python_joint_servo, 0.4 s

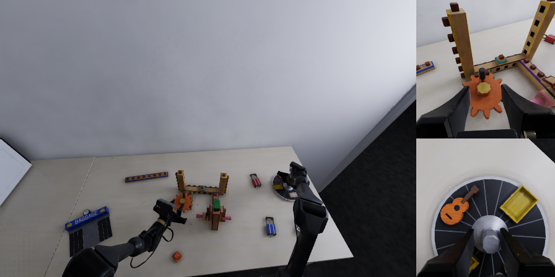R joints -21 131 -98 -10 43 26, 477 -514 43, 28 -22 -93, -65 -76 -1, 34. L joints -33 91 -22 -10 -38 2, 324 124 127, 81 -38 -44, -41 -91 3, 44. Camera -40 7 971, 69 -4 -72, -3 -100 2
right.servo_j([-0.371, 2.288, -1.706, -0.178, 0.746, 0.454])
right.gripper.move(0.034)
left.servo_j([-0.571, 1.593, -0.383, -0.181, -0.657, 0.040])
left.gripper.move(0.044)

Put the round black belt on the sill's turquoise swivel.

right.servo_j([-0.378, 2.290, -1.712, -0.187, 0.735, 0.459])
right.gripper.move(0.031)
left.servo_j([-0.494, 1.509, -0.310, 0.092, -0.573, -0.092])
left.gripper.move(0.045)
